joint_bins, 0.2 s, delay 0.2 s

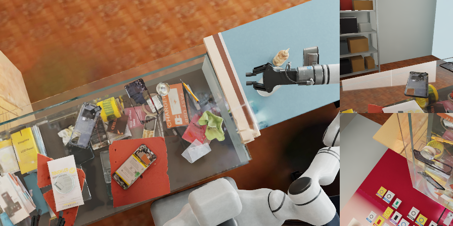R joints 24 77 -46 -61 -69 -109 -102, 369 -240 211, 35 91 -22, -79 15 -60, 24. L joints 29 -80 32 61 61 106 -98, 201 478 117, 85 -40 -34, -42 -91 0, 62. Camera 157 100 1252, 19 -7 -98, -35 -94 0

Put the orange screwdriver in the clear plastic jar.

148 120 114 140 117 122 108 102 128 128 128 128 128 128 128 255
